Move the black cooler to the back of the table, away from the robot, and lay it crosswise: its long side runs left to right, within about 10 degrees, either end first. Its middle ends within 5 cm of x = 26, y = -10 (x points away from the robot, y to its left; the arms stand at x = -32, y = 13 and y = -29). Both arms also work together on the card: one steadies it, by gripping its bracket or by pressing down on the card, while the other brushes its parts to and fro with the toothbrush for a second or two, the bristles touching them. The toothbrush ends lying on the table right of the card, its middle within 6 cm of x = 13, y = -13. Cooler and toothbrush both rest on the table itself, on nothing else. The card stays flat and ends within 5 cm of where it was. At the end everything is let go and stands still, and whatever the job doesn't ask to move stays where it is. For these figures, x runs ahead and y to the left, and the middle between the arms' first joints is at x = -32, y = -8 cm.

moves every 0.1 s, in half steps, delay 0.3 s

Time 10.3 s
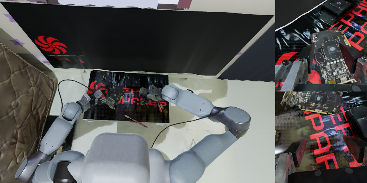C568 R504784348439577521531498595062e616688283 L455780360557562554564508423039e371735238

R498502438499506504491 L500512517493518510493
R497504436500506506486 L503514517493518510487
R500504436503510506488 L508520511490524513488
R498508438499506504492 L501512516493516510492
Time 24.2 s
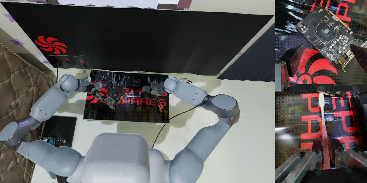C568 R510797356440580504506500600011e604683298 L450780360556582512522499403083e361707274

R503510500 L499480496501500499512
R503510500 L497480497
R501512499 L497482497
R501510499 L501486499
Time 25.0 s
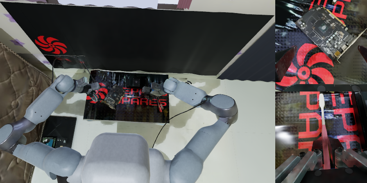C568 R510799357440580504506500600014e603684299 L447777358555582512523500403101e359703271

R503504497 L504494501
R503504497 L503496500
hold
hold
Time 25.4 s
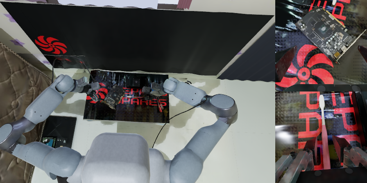C568 R510799356440580504507500600030e603684299 L447776358556582512522500402101e359703272

hold
hold
hold
R501468501500500500506
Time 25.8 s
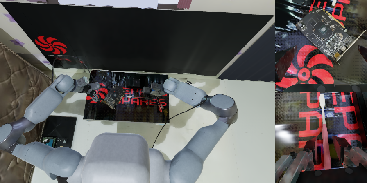C568 R510800356440580504507500600030e603683299 L447776358556582512522500402101e359702272

R503436500500500500506
R507412504503500503537
R510408502503500503534
R516410502501500501540
R517410500501500501539e532476461
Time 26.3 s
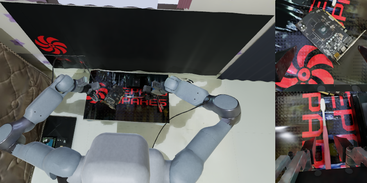C568 R512790356441580503507501600046e606679296 L447776358556582512522500402101e359702272

R510444504501500501528e522494473
R499478504503500503513
R496496499
R497496500
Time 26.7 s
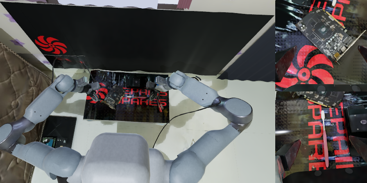C568 R516775356440580504507501600099e611674290 L447776358556582512522500402101e359702272

R497496503
R497496503
R499496501
hold
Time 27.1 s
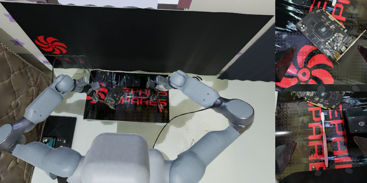C568 R515775356440580504507500600101e611674289 L447776358556582512522500402101e359702272

hold
hold
hold
hold
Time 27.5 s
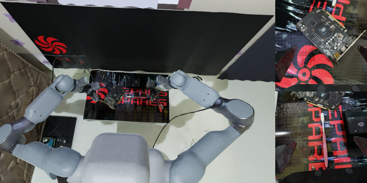C568 R515775356440580504507500600101e612674289 L447776358556582512522500402101e359702272

hold
hold
hold
hold
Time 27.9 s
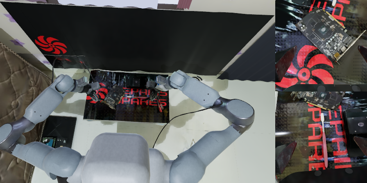C568 R515775356440580504507500600101e612674289 L447776358556582512522500402101e359702272

hold
hold
hold
hold
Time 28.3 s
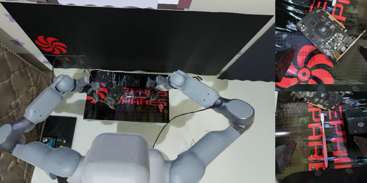C568 R515775356440580504507500600101e612674289 L447776358556582512522500402101e359702272

done
